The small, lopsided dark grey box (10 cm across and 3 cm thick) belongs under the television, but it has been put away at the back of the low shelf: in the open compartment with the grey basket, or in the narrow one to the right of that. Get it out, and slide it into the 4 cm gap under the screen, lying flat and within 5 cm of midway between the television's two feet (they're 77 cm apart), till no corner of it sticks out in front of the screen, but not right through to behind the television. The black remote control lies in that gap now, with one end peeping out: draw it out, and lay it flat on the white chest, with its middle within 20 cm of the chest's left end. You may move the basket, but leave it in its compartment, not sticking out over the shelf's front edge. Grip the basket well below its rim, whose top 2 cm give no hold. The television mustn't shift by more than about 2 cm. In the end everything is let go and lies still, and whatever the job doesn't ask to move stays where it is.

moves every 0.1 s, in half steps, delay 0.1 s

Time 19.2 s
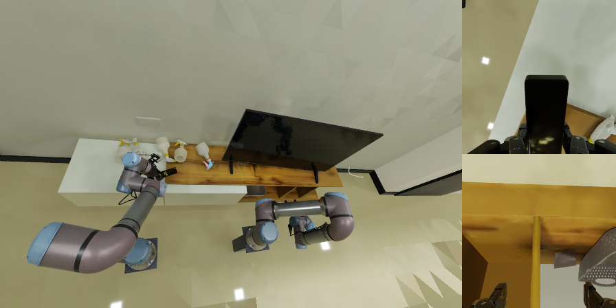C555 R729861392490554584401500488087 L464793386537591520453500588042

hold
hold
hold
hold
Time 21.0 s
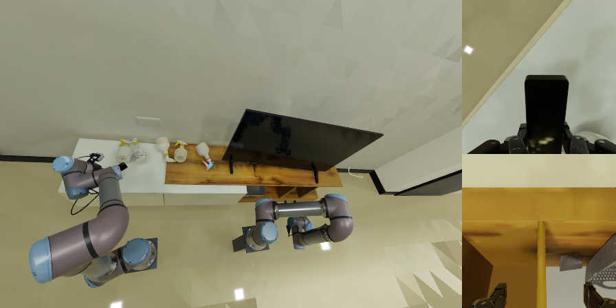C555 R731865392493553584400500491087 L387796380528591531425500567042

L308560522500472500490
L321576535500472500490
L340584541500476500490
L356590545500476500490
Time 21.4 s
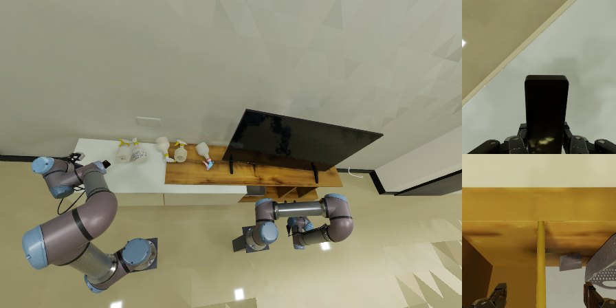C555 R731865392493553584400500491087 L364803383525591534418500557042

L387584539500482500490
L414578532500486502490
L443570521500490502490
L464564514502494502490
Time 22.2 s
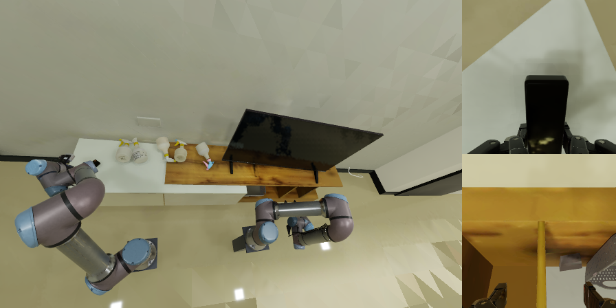C555 R731865392493553584400500491087 L349820388521591537414500550042

L498512500
L498506500
hold
hold
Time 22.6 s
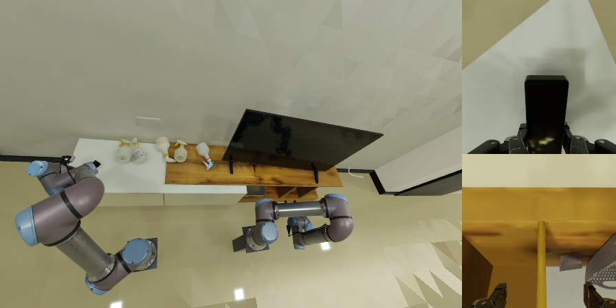C555 R731865392493553584400500491087 L349822388521591537414500550042

hold
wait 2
R487506507500498500487 L500500500500500500540
R475510511502496500487 L500500500500500500540
R443526523502494500487 L500500500500500500540
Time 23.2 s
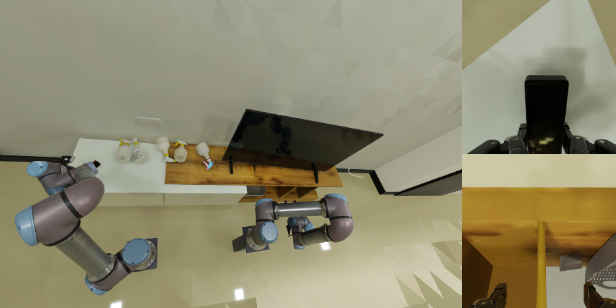C555 R730865393493553584400500491087 L349822388521591537413499550042

R413538534504492500490 L500500500500500500540
R390550545504490500494 L498488496500500500539
R373558553506488501500 L495478491500500500522
R379562570506488501500 L490452481500500500507
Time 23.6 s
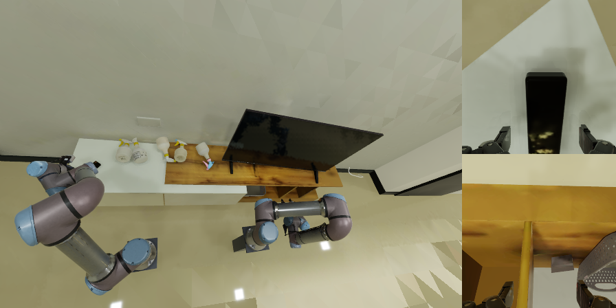C555 R720870397490552585401500488074 L349822388521591537413500550082

R387562583506490501500 L485424472500500500505
R411558606504492502500 L478392463
R433554623 L473368455
R453550639 L470346448
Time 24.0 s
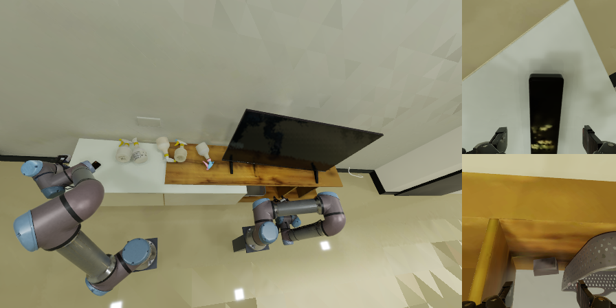C555 R708876406486550585401500484074 L347814385521591536413500550087

R466546649 L467330442
R474546654 L468330444
R477544656 L470338446
R482544655 L475368457
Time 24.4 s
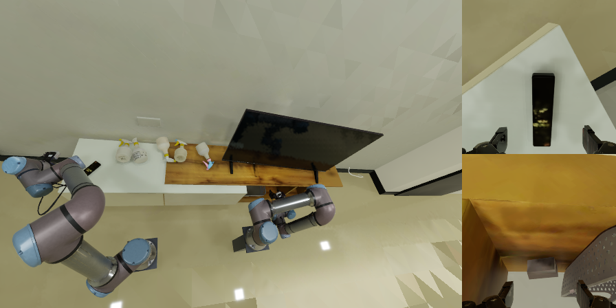C555 R704883425485550585401500483074 L343793378521591536413500550087

R482544653 L480396467
R487538627 L486430480
R490532604 L491456489
R494522570 L495474493
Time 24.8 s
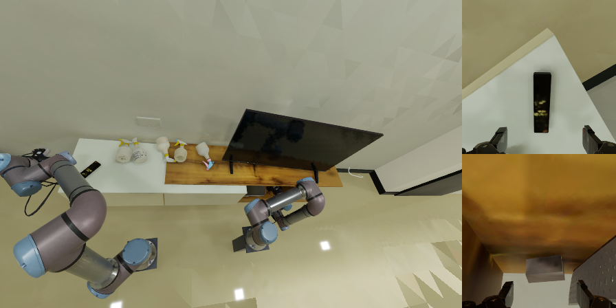C555 R702888442485550585401500483074 L341782374521591536413500550087

R497514542 L498484498
R499508522 L498490498
R499504512 L500494500
R499502506
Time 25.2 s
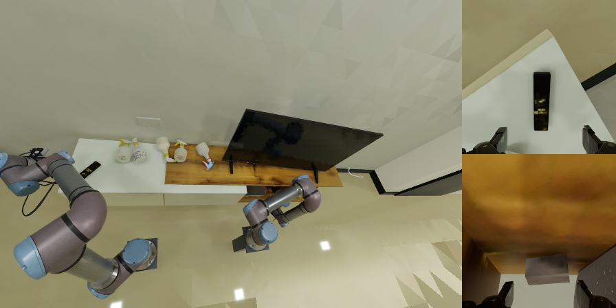C555 R702889447485550585401499483074 L341781374521591537413500550087

hold
hold
hold
hold
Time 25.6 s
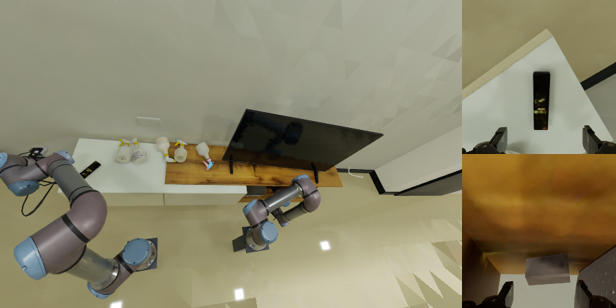C555 R702890448485550585401500483074 L340780374521591537413500550087

hold
R497512508500498498511
R494522517500496498511
R490540535500492498511
R486552549500490500511
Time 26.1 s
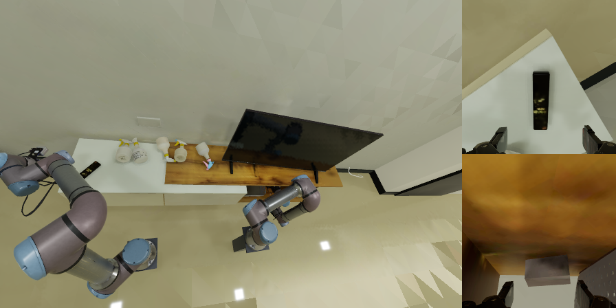C555 R701891449484550585402500482080 L340780374521591537413500550087

R483554558500486500505
R480550564500482500500
R480536564500480500500
R481524562500480500500
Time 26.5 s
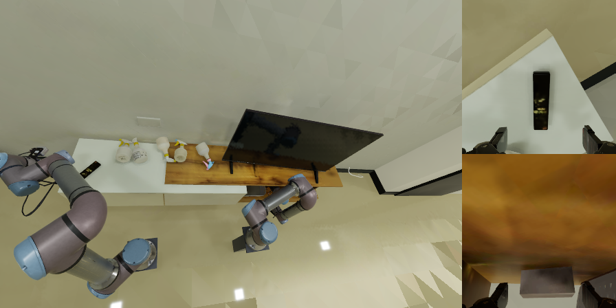C555 R699897456479550584403500476085 L341780374521591537413500550087

R484514550500484500500
R488508537500490502500
R491504523500494502460
R494502513500498502460
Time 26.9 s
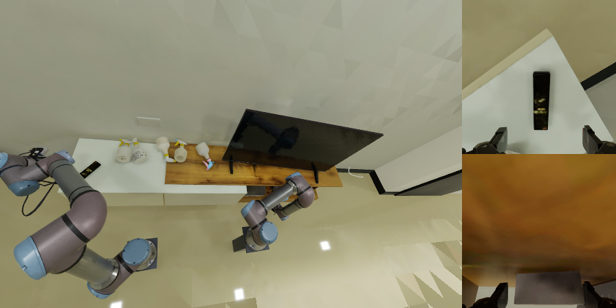C555 R698899461475550583404500470085 L341780374521591537413500550087

R497500506500498500460
hold
R500500502500500500460
R500500500500500500460
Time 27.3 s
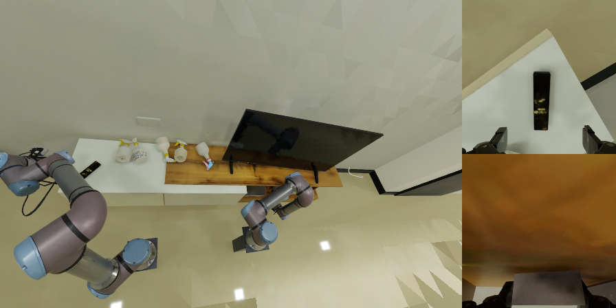C555 R697899462474550583405500470073 L341781374521591537413500550087

R500500500500500500460
R500500500500500500460
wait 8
R501492488
R503484478
R505468454
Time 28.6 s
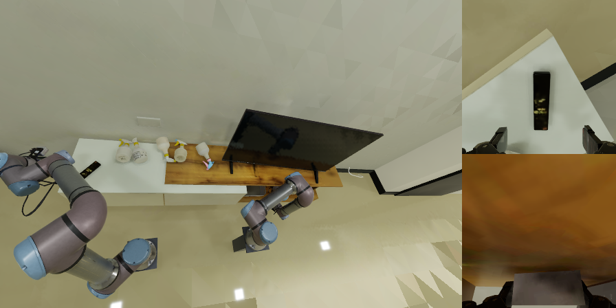C555 R697899462474550582405500469073 L341781374521591537413500550087

R510452437
R512444415500502500490
R512440397
R513440375500506500490
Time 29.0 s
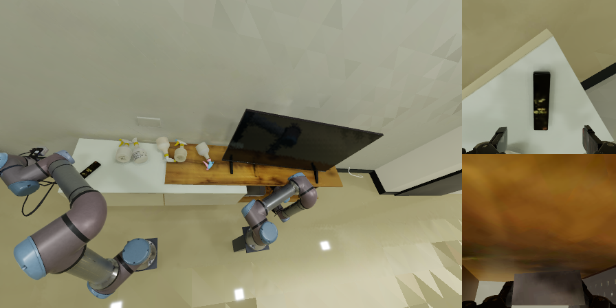C555 R698894454474550582405500470073 L341781374521591537413500550087

R513440357500510500490
R513440342502512500490
R512438332502512500490
R513436322502512500490
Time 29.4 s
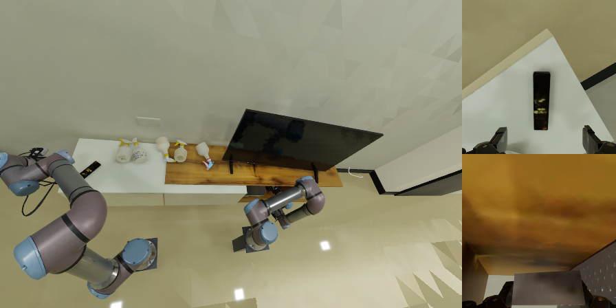C555 R700888436477550583404500473073 L341781374521591537413500550087

R512436314502510500490
R513434306502508500490
R511432302502508500490
R509428302502506500490
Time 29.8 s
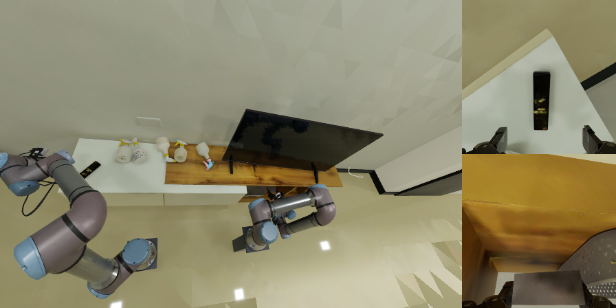C555 R701881416480550584403500477073 L341780374521591537413500550087

R509426302502506500490
R507410322
R505396341
R498366381500498498490
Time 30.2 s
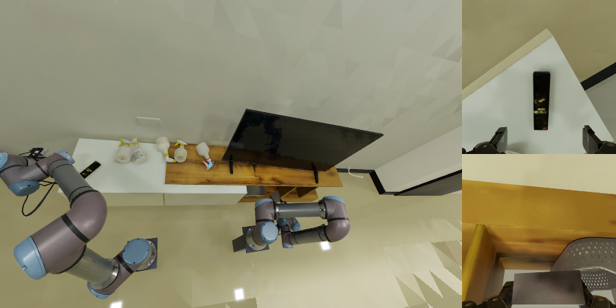C555 R703871390482550585402499479073 L341780374521591537413500550087

R494344415500494498490
R486318448500490498490
R481302470500488500490
R480288484500488500490
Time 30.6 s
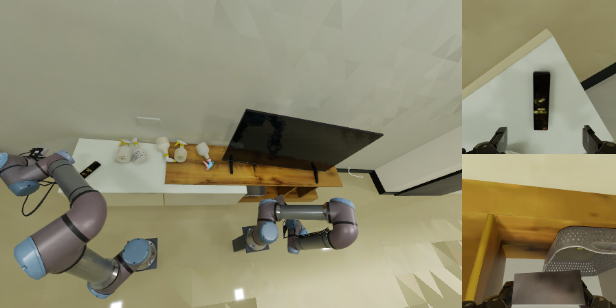C555 R703852380480550584403500477073 L341780374521591537413500550087

R477282491500488500490
R476286499500488500490
R475292503500490500490
R471324523500494500490
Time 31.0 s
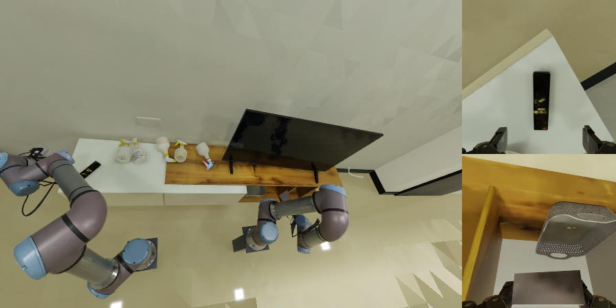C555 R701826379476550583404500472073 L341780374521591537413500550087

R469354541500500498490
R458398567500508498490
R451434589500516500490
R444466602502522500490
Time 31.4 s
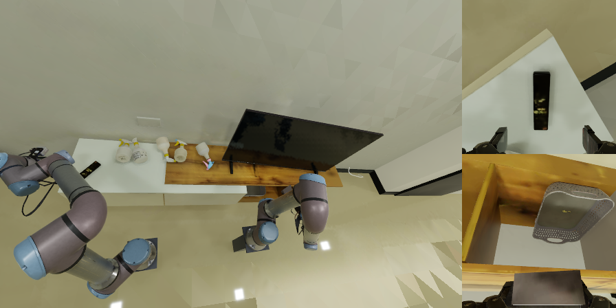C555 R697810385476550583404500473073 L341780374521591537413500550087

R443486608502524500490
R445496604502524500490
R448502599502522500490
R451506591502522500490
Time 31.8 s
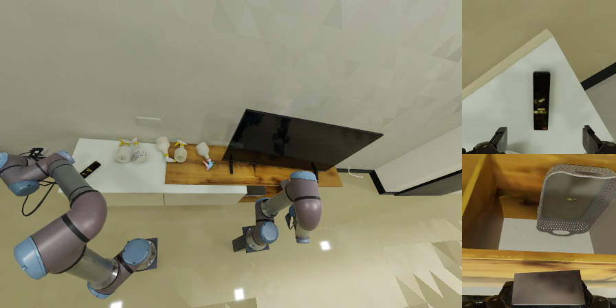C555 R691809397485550585402500483073 L341780374521591537413500550087

R454508585502520500490
R456510581502520500490
R459510578502518500490
R463510570500516500490
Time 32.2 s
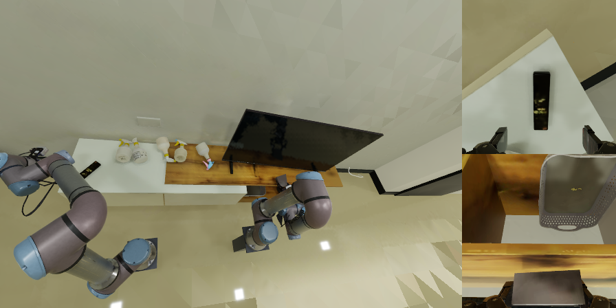C555 R686811408492550586400500491073 L341780374521591537413500550087

R470512563500516500490
R478508546500512500490
R487506529500508500490
R494502517
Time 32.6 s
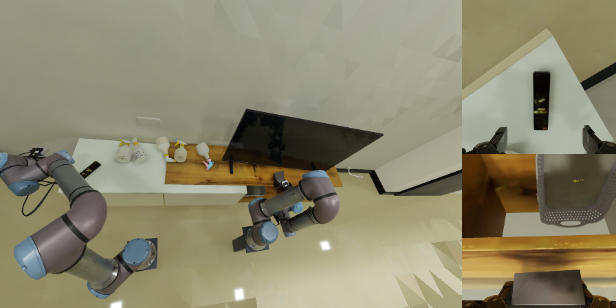C555 R682812414497550587400500497073 L341780374521591537413500550087

R497500508
R500500504
hold
hold
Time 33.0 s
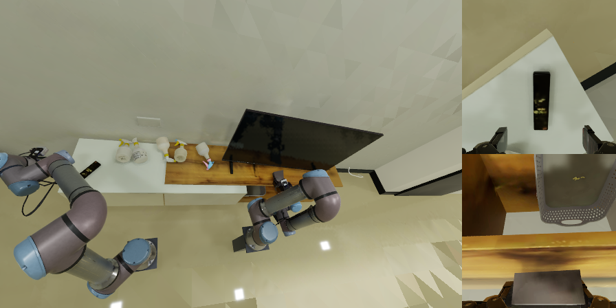C555 R682812415498550587400500498073 L341780374521591537413500550087

hold
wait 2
R499506508
R498512518500504500490
R493518539500508500490
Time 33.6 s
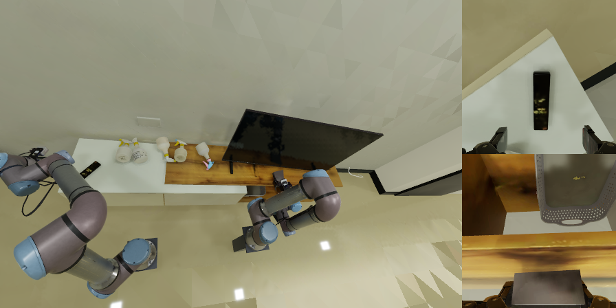C555 R682812416498550587400500498073 L341780374521591537413500550087

R491522557500514500490
R491518573502518500490
R492514586502520500490
R493508592502522500490
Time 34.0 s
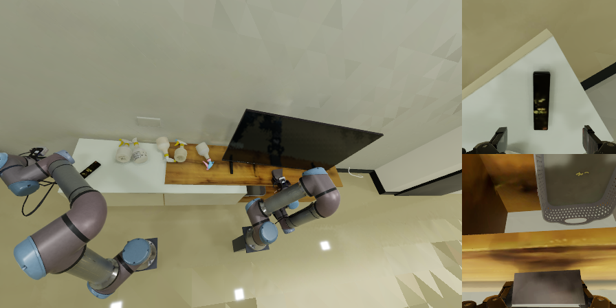C555 R681815423503550586400500504073 L341780374521591537413500550087

R493506594502522500490
R494504584500520500490
R497504572500518500490
R498502550500512500514
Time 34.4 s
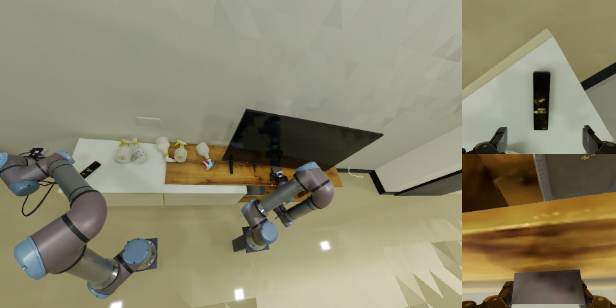C555 R681816432510550586401500511073 L341780374521591537413500550087

R498502530500508500514
R500502516500504500514
R499500508500502500514
R500500504500500500514
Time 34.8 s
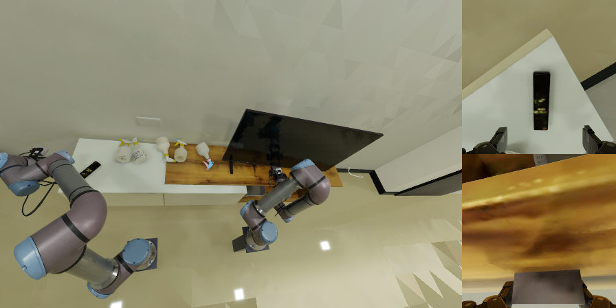C555 R681816437513550586401500515086 L341780374521591537413500550087

hold
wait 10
R498500486500498500500
R495500473500496500500
R494498447502484500500
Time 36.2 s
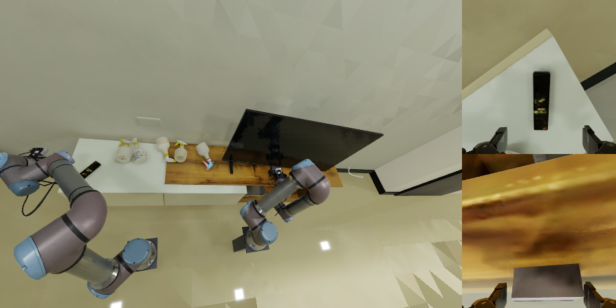C555 R681816437513550586401500515087 L341780374521591537413500550087

R495498425502474500500
R501502426502470500500
R504504432500468500500
R506504452500476500460
